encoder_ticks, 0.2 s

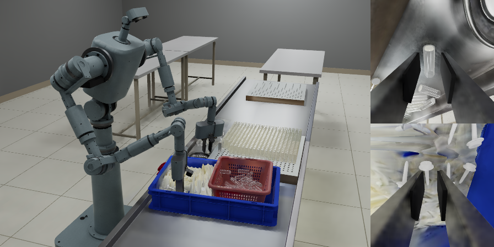R joints 149 -76 -103 -88 21 120 3, 456 -318 52, 1 -1 -100, 19 -98 1, 17. L joints -130 -94 135 -95 -10 122 1, 410 227 13, -14 16 -98, -76 -65 0, 29. Camera 973 -1678 889, -32 88 -34, 94 34 0
3749,1185,879,1049,2292,3417,2080,17,564,980,3585,970,1932,3440,2064,29

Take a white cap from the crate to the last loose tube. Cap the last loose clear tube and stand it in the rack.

3741,1179,884,1052,2285,3409,2074,13,568,982,3587,974,1934,3432,2066,23
